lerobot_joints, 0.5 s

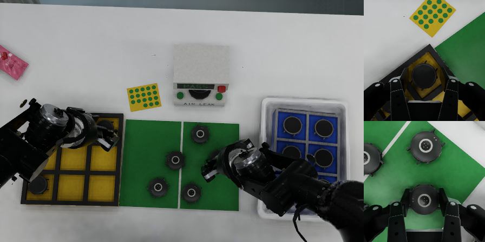R joints 65 -6 -19 61 102 -25 15, 388 -73 17, 27 22 -94, 64 -77 0, 46. L joints -58 25 -1 -53 -76 29 5, 444 211 35, 35 -24 -91, -57 -82 0, 57. Camera 155 0 1101, 28 2 -96, 7 -100 0
{"right_j1.pos": 65.5, "right_j2.pos": -5.7, "right_j3.pos": -18.8, "right_j4.pos": 60.8, "right_j5.pos": 101.9, "right_j6.pos": -25.2, "right_j7.pos": 14.6, "right_grip.pos": 53, "left_j1.pos": -58.2, "left_j2.pos": 25.5, "left_j3.pos": -1.4, "left_j4.pos": -53.3, "left_j5.pos": -75.5, "left_j6.pos": 28.9, "left_j7.pos": 5.0, "left_grip.pos": 65}

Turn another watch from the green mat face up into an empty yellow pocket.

{"right_j1.pos": 69.0, "right_j2.pos": -24.0, "right_j3.pos": -11.9, "right_j4.pos": 74.9, "right_j5.pos": 110.2, "right_j6.pos": -26.9, "right_j7.pos": -0.9, "right_grip.pos": 32, "left_j1.pos": -54.5, "left_j2.pos": 43.4, "left_j3.pos": -5.0, "left_j4.pos": -77.7, "left_j5.pos": -75.8, "left_j6.pos": 15.5, "left_j7.pos": 6.9, "left_grip.pos": 73}
